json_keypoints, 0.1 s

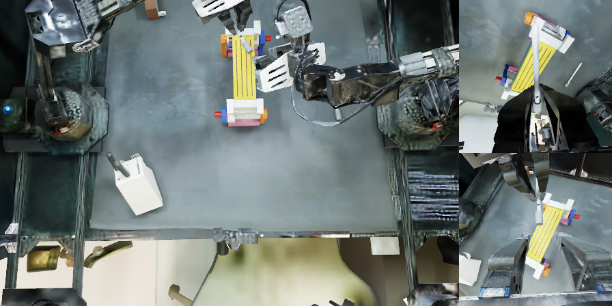R 57 -42 284, 59 50 -64, 48 -85 -22, 38. L 134 13 256, -13 -13 -98, 49 -87 5, 6. Camera -291 28 1039, 18 1 -98, -1 -100 -1
{"right": {"points": [-14.2, -101.9, 360.5, 42.9, -17.9, 290.4, 70.4, -66.9, 277.8]}, "left": {"points": [149.5, 29.1, 373.5, 140.3, 1.8, 256.3, 127.4, 24.8, 254.9]}}

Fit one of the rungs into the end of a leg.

{"right": {"points": [-13.3, -97.0, 356.9, 45.4, -14.1, 287.1, 72.1, -61.9, 275.3]}, "left": {"points": [149.5, 28.9, 373.5, 138.8, 4.4, 256.1, 129.0, 21.9, 255.0]}}
